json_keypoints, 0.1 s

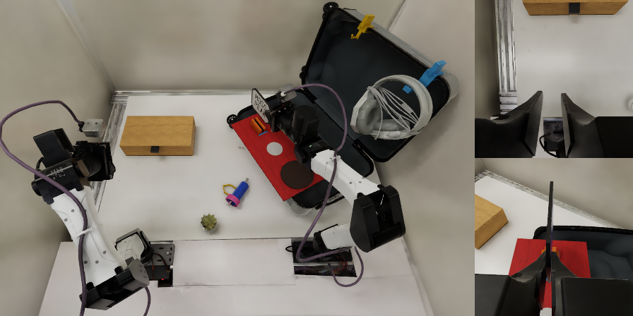R 416 -123 267, 87 48 -14, 49 -87 3, 4. L 193 364 287, 70 2 -71, 1 -100 -1, 23. Camera -180 5 950, 52 -2 -86, -2 -100 2
{"right": {"points": [311.6, -179.9, 283.8, 410.0, -112.3, 266.9, 421.5, -132.9, 267.5]}, "left": {"points": [108.5, 361.7, 372.6, 192.7, 342.3, 286.7, 192.4, 384.9, 287.3]}}

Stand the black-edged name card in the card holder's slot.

{"right": {"points": [308.7, -182.6, 264.8, 407.4, -116.3, 245.5, 417.1, -133.8, 245.6]}, "left": {"points": [110.5, 365.4, 366.4, 192.5, 346.7, 278.1, 191.4, 390.1, 278.5]}}
